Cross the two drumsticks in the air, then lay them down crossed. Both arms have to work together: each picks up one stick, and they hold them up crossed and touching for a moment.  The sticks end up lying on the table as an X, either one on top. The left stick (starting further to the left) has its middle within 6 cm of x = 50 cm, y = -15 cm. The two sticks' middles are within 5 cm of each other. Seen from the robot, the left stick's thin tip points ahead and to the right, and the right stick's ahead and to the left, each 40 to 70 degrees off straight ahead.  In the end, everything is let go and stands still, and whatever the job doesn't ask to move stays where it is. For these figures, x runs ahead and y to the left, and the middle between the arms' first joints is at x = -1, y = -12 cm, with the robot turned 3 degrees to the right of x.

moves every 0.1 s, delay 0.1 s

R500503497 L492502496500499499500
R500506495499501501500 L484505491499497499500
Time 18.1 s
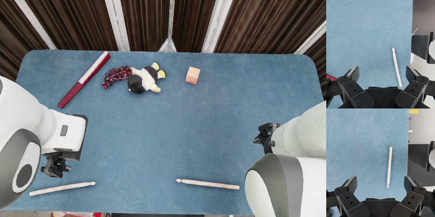C568 R563643271501600500494500400085e556559152 L439646276500600497494497400085e430558160

R500512491498501502492 L471510485499496498492
R500518487497502503492 L461515478499495497492
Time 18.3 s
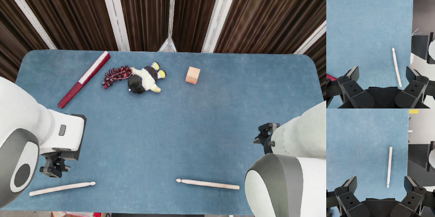C568 R563643271501600499494499400085e556559152 L437647276502600497496497400085e430559160

R500520486497502504492 L460516475499495497492
R499524485497502505493 L459519473499496497493
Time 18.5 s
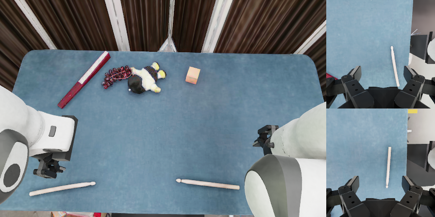C568 R563645269501600497494497400077e556559152 L431649273504600496500496400077e431559158

R498527485497502505493 L460521472500496498493
R497529486498502505494 L461522473500496498494
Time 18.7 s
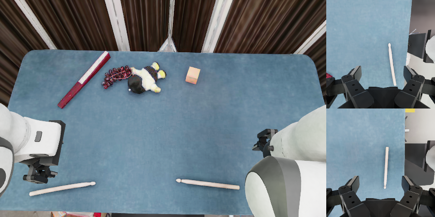C568 R564648267500600495493495400071e556559152 L426651270506600495503495400070e431560157

R497533486498502505493 L462526474500496498493
R496536487498502506493 L462529475501496498494
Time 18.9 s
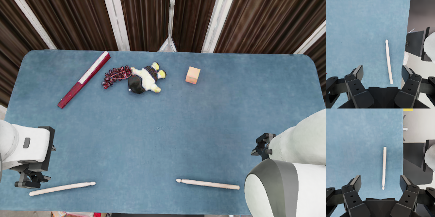C568 R564652265499600494492494400070e556559152 L420654267507600494506494400071e432561155

R497537487498502506493 L464531476501497498493
R497542488498501506500 L466534477501497498500
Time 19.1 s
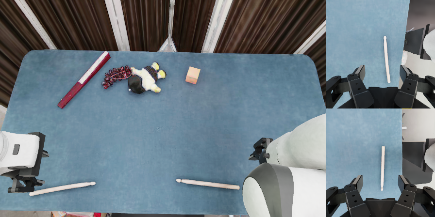C568 R564658263497600493491493401063e557559152 L413659263509599495509494401064e433561154

R497545490498501506500 L468536478501497498500
R497547491497501506500 L470537480500497498500
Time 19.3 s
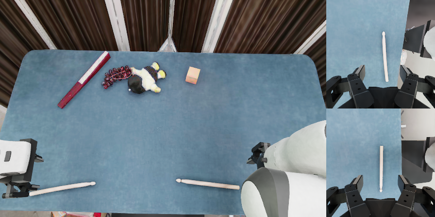C568 R564662262496600493490493401063e557558153 L410663261510599495511494401064e433561154

R497551491497500505500 L472541481500497498500
R498554492497500505500 L472544482499498498500
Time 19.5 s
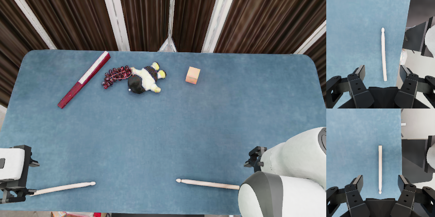C568 R563668260494600493489492401063e557558155 L406667259512599497513495401064e434561154

R498554493497500505500 L473546484498498498500
R498551493497500505500 L476545485497499499500
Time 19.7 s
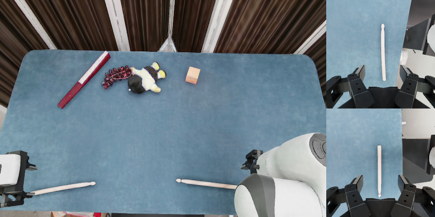C568 R563677259493599492489491401063e558556160 L402674256513599498515496401064e433560157

R498545494497500505500 L480540488497499499500
R498539496497500504500 L483535489497500500500
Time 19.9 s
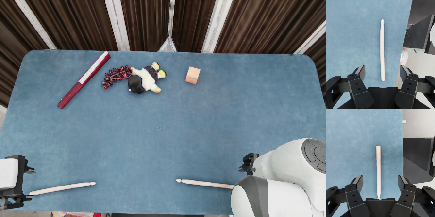C568 R563681258492599491489491401063e558554164 L400678255514599498516495401064e432558160

R498533497497500504500 L486530490
R498528497498500503500 L488525491
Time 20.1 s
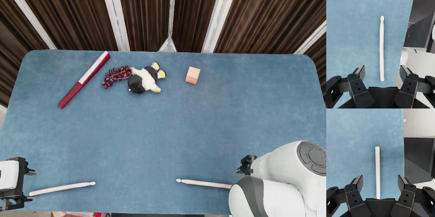C568 R564686258491599490488489401063e558553169 L398682255514599497517494402064e431556165

R497521498498499503500 L491519492
R496518498499499503500 L492516492
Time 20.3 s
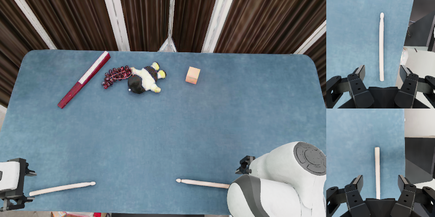C568 R564688258491599490488489401063e559552171 L398684254514599497517494402064e431556167

R496516498499499503500 L492515492499501500500
R496517498499499503500 L492515492
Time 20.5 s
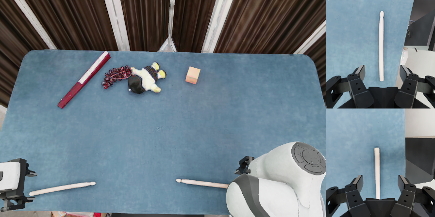C568 R564690258491599490488489401063e559552173 L397685254514599497517494402064e430555168

R496518497499499503500 L492516492
R496519497499499503500 L493517492
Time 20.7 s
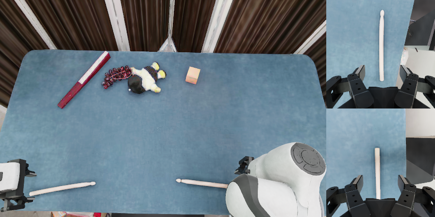C568 R564690258491599490488489401063e559552175 L397686254515599497518494402064e430555169

R495518497499499503500 L494517492
R495515497499499503500 L495514492
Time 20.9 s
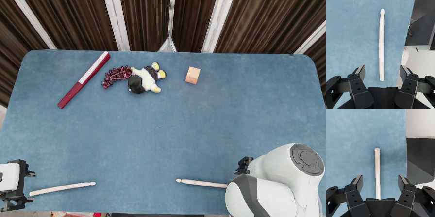C568 R564692258491599490488489401063e559552176 L396687254515599497518494402064e429554170

R495512498499499503500 L495512492
R495510498499499503500 L496509493
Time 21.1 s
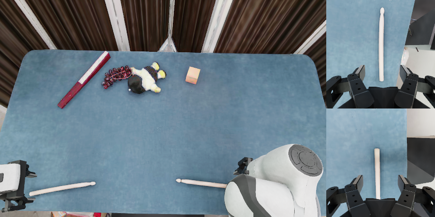C568 R564693257491599490488488401063e559551177 L396688254515599497518494402064e429554171

R495508498 L496508494
R495508498 L496507494
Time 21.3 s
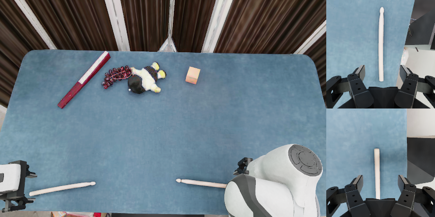C568 R564693257491599489488488401063e559551178 L396688254515599497518494402064e429554172

R495508499 L496507494
R496507499 L496507494
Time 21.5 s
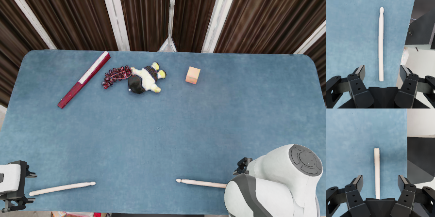C568 R563694257489599489489488401063e559551178 L396689253515599496517494402064e429554172

R498506499 L497506495
R499503499 L499503497
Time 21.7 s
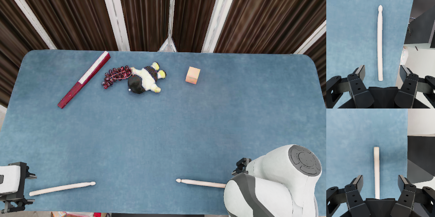C568 R563695257489599489490487401063e560551180 L395690252514599496517493402064e428554173

hold
hold
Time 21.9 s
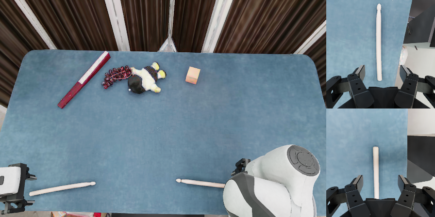C568 R563696257489599488490487401063e560551181 L395690252514599495516493402064e428554173

R500498501
R500498501
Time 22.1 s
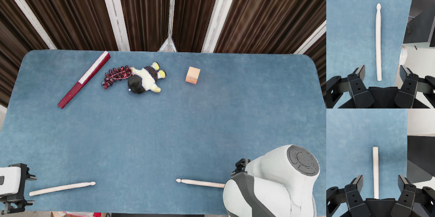C568 R563695257489599489490487401063e560551181 L395690252514599495516493402064e428554173

R500498501
R500498501
R500498501
R500498501
R500498501
R500498501
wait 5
R500505499 L496506501
R501510499502500500500 L491513500502499501500
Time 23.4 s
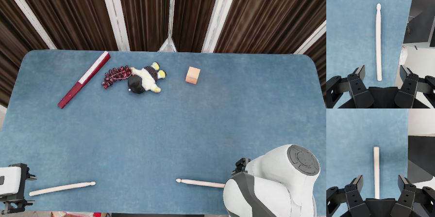C568 R563695257488599489490488401063e560551181 L395690252514599496516494402064e428554173

R502522499503500500487 L485527498503499501487
R503533497504500499487 L481541495502500501487
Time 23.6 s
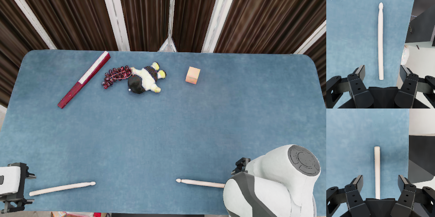C568 R563696258488599491489490401063e560551182 L393691254513599499517497401063e428553174

R503535494502500499487 L483543492500500500488
R503539493501500499486 L488547492498500500486
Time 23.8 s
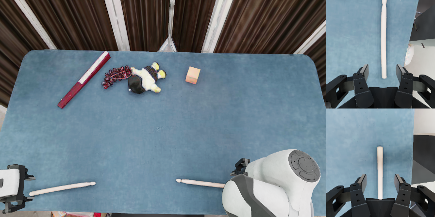C568 R563700258488599495489494401050e561551186 L390697252512599502517500401050e425552181

R503538495501500498487 L493545495497500500487
R504536497501499498488 L495542497498500501488
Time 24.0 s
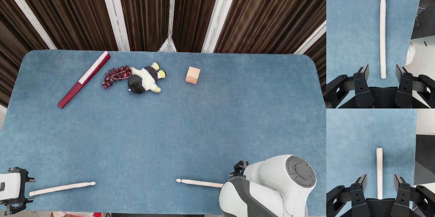C568 R563704258487599497489496401038e561551192 L390702252512599503517501401037e422552188

R504529496 L495534496497500501500
R504526496500499497500 L494530495497500502500
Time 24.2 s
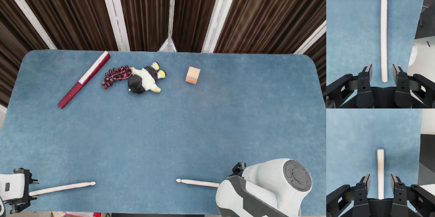C568 R563708257487599498489496401037e561551197 L390706252512599503516501401038e420552196

R504523498501499498500 L494526495497500502500
R503520499 L493523497
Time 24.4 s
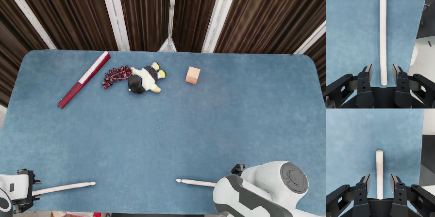C568 R563710257487599499488498401038e560552200 L390709252512599504516501401038e420552200

R504516499500499497500 L492517496497500502500
R505515501499499497500 L490515497497500503500
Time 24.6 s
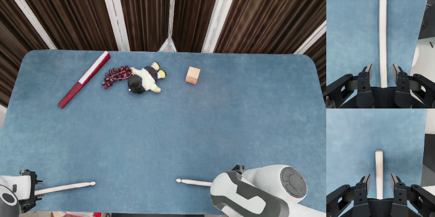C568 R563711256487599500489499401038e559552203 L391711252512599504516502401038e420552204

R505515502500500497500 L489514498498499502500
R505514502 L490513498498499502500
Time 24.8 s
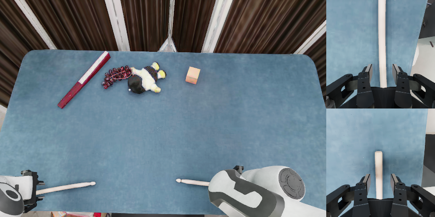C568 R563712257487599501488500401038e558553205 L391712252512599504517502401038e420553208

R504515501499499497500 L491515498497500502500
R503516501499498496500 L492516498496500503500
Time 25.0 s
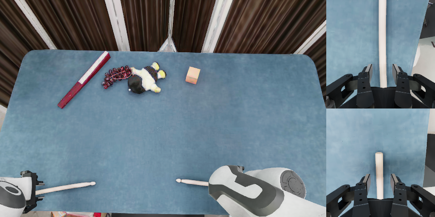C568 R563713257487599503488501401038e557553207 L390713252513599505517503401038e421553211

R503516501499498497500 L493516499496500503500
R503514501498498497500 L492513498496500503500
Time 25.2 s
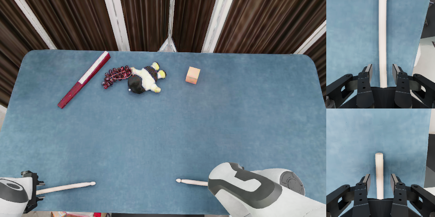C568 R563714257487599503488502401038e556554209 L391714252512599505516503401038e422554214

R503512501498499497500 L492511498496500502500
R503510501498500497500 L491508498497499502500
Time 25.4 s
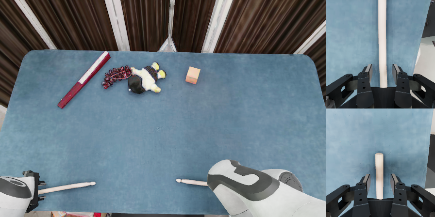C568 R563715257487599503489501401038e556554210 L390715252511599503516502401038e422554216

R503508501498499497500 L492507498
R503508500498499497500 L493506498
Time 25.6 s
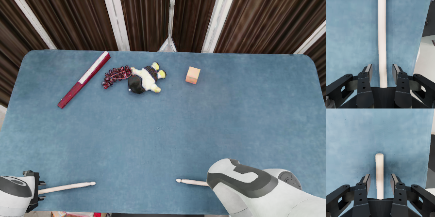C568 R563715257487599503489501401038e555554211 L390715252511599503516501401038e423555217

R503507500498499497500 L494506498
R503507500498499497500 L494506498
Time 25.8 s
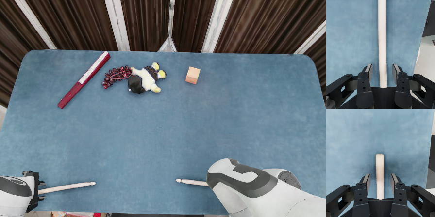C568 R564716257488599502489501401038e555555212 L389716252511599503517501401038e423555218

R502506500 L495505499
R501504500 L497503499
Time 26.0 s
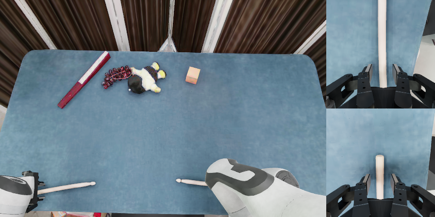C568 R564716257489599502490500401038e554555213 L389716251510599502517500401038e423555220

hold
hold
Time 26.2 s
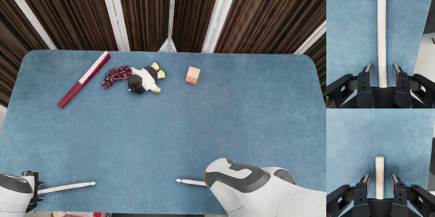C568 R564717257490600501490500400038e554556215 L388717251510600501517499401038e423556221

R499498501 L502498501
R499497501 L502498501
